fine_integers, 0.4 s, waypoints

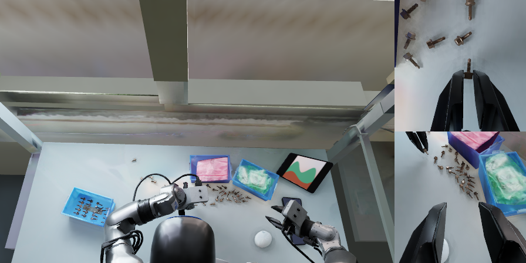R 188 -246 131, 47 69 -54, 82 -57 -2, 32. L 234 -5 24, 3 -38 -92, -99 -14 2, 9. Camera 1 -7 1031, 45 -1 -89, 1 -100 2
18790,-24556,13115,-21502,-11077,-11524,3153,23427,-548,2397,21510,-18522,4077,916

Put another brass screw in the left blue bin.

18783,-24553,13117,-21496,-11092,-11549,3158,24669,15087,8880,24811,-14702,4920,0
